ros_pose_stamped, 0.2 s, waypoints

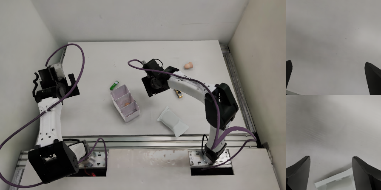R 323 -38 112, 42 18 -89, 41 -91 1, 54. L 280 402 188, 65 23 -73, 30 -95 -3, 90. Camera -175 21 939, 50 0 -86, -1 -100 -1
right_pose: {position: {x: 0.3234, y: -0.0376, z: 0.1115}, orientation: {x: -0.950, y: -0.203, z: -0.232, w: 0.043}}
right_gripper: {position: 0.0535}
left_pose: {position: {x: 0.2802, y: 0.4020, z: 0.1877}, orientation: {x: -0.919, y: -0.138, z: -0.363, w: 0.070}}
left_gripper: {position: 0.0904}

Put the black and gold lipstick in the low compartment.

right_pose: {position: {x: 0.3332, y: -0.0670, z: 0.1068}, orientation: {x: -0.946, y: -0.207, z: -0.242, w: 0.054}}
right_gripper: {position: 0.0538}
left_pose: {position: {x: 0.2802, y: 0.4019, z: 0.1879}, orientation: {x: -0.919, y: -0.138, z: -0.363, w: 0.070}}
